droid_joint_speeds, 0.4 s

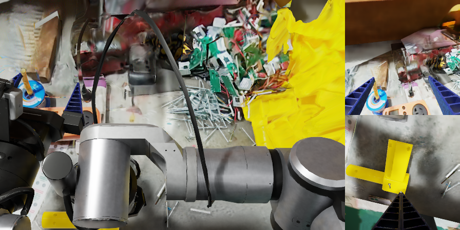R joints -74 -9 70 -89 -64 86 -12, 237 116 58, 0 13 -99, 26 -96 -13, 3. L joints 11 11 1 -133 16 40 94, 445 227 192, 96 -13 -26, -14 -99 -2, 103. Camera 148 -2 835, 35 1 -94, 3 -100 0

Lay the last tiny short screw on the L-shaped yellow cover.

[0.04, 0.06, 0.05, 0.12, 0.04, -0.10, -0.04, 0.85, 0.00, 0.00, 0.00, 0.00, 0.00, 0.00, 0.00, 0.00]
